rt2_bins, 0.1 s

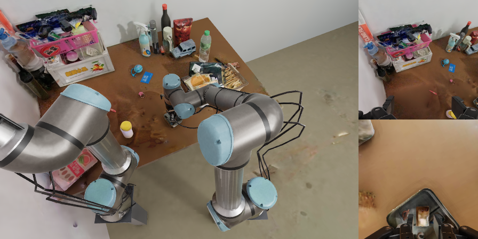R 437 31 38, 0 0 -100, -100 5 0, 34. L 372 531 722, 49 0 -87, 2 -100 2, 87. Camera -152 8 1055, 49 -1 -87, -2 -100 0

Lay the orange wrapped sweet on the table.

0 128 128 127 128 128 128 156 128 128 128 128 128 128 1
